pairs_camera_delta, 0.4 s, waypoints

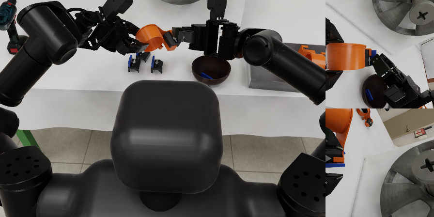R 55 -253 953, -60 -35 72, 80 -21 56, 40. L -67 -214 904, 66 -8 75, 45 84 -30, 47. Camera 685, -2 -68 -74

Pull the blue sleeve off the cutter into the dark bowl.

R: position x=+2 y=+1 z=+6 rotation rx=-0.2 ry=+0.1 rz=-0.4 grip=-40 | L: position x=-1 y=+0 z=+0 rotation rx=+0.0 ry=-0.1 rz=+0.0 grip=-47
